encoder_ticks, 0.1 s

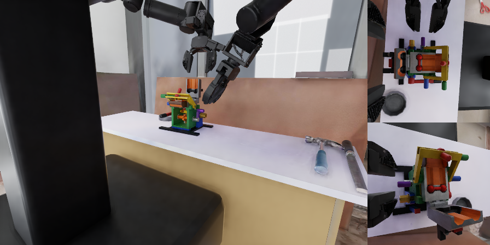R joints -40 -55 76 -107 -18 29 40, 302 -115 128, -9 52 -85, 100 3 -9, 29. L joints -71 11 -90 -60 -9 -37 -85, 387 -9 231, -29 -1 -96, -6 100 1, 80. Camera -368 -459 231, 80 55 -25, 57 -82 0
1598,1424,2917,825,1841,2383,2505,29,1241,2172,1025,1366,1945,1629,1082,80

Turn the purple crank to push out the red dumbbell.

1571,1451,2921,847,1838,2409,2551,30,1242,2172,1024,1371,1945,1625,1081,79
